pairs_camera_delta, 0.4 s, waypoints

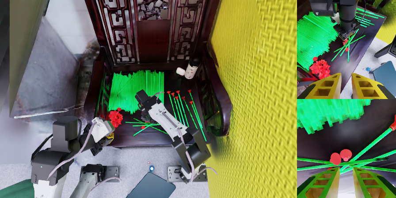R 15 113 865, 1 36 93, 97 23 -10, 18. L -155 137 620, 59 -11 80, 58 75 -33, 13. Camera 906, -2 -36 -93

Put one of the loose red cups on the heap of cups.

R: position x=+0 y=+9 z=+30 rotation rx=-0.1 ry=+0.1 rz=+0.0 grip=+6 | L: position x=+0 y=+0 z=+0 rotation rx=+0.0 ry=-0.1 rz=+0.0 grip=-1
